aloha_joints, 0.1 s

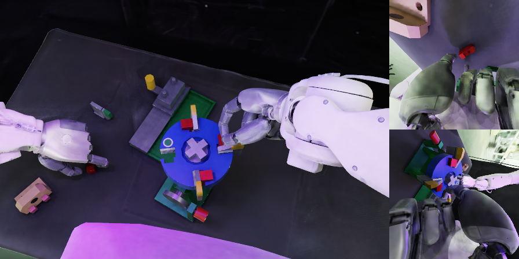R joints 131 -29 -44 101 -20 11 -18, 415 9 244, -41 50 -76, -88 0 47, 0, tips -37 -91 190, -35 -94 191, -21 -75 99, -2 -79 92, 15 -87 82. L joints 116 -63 -67 93 -124 -27 24, 349 303 45, 0 -1 -100, 58 -82 1, 35, tips -48 75 198, -46 119 199, -20 75 102, 0 77 96, 19 83 84. Camera 187 3 796, 38 9 -92, 24 -97 0
[2.030, -1.091, -1.169, 1.630, -2.168, -0.466, 0.413, 0.36, -0.048, 0.075, 0.198, -0.046, 0.119, 0.199, -0.020, 0.075, 0.102, 0.000, 0.077, 0.096, 0.019, 0.083, 0.084, 2.285, -0.504, -0.774, 1.757, -0.354, 0.199, -0.317, 0.00, -0.037, -0.091, 0.190, -0.035, -0.094, 0.191, -0.021, -0.075, 0.099, -0.002, -0.079, 0.092, 0.015, -0.087, 0.082]

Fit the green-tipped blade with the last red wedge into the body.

[2.016, -1.082, -1.170, 1.621, -2.167, -0.476, 0.402, 0.39, -0.048, 0.075, 0.198, -0.046, 0.119, 0.199, -0.020, 0.075, 0.102, 0.000, 0.077, 0.095, 0.019, 0.083, 0.084, 2.285, -0.504, -0.774, 1.757, -0.354, 0.199, -0.317, 0.00, -0.037, -0.091, 0.190, -0.035, -0.094, 0.190, -0.021, -0.075, 0.099, -0.002, -0.079, 0.093, 0.015, -0.087, 0.082]
